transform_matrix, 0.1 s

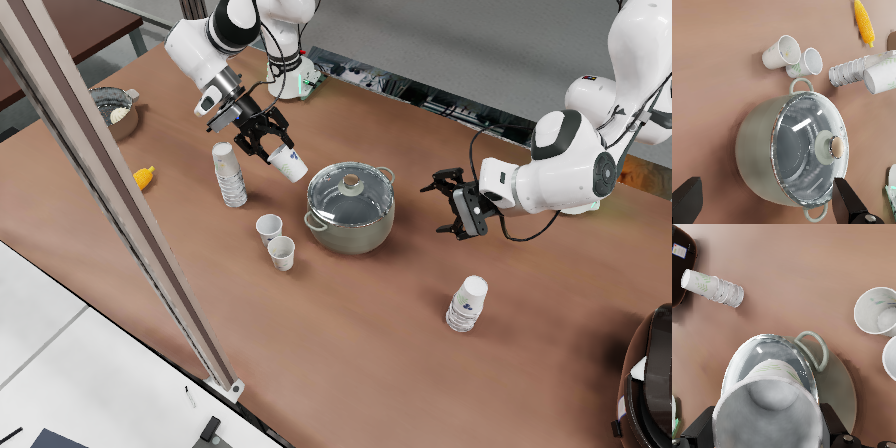R 519 -139 296, -4 70 -71, 43 -63 -65, 73. L 509 260 324, 1 -71 -70, -33 -67 67, 89. Camera 1142 422 1090, -51 -33 -80, -53 85 -1
right matrix: 0.901 0.432 -0.042 0.519 0.334 -0.629 0.702 -0.139 0.277 -0.646 -0.711 0.296; gripper: 0.073
left matrix: 0.944 -0.329 0.014 0.509 -0.222 -0.668 -0.710 0.260 0.243 0.668 -0.704 0.324; gripper: 0.089

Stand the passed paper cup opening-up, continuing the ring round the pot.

right matrix: 0.889 0.457 -0.033 0.524 0.417 -0.775 0.474 -0.165 0.191 -0.435 -0.880 0.269; gripper: 0.033
left matrix: 0.943 -0.332 0.004 0.519 -0.287 -0.822 -0.492 0.315 0.167 0.463 -0.871 0.299; gripper: 0.090
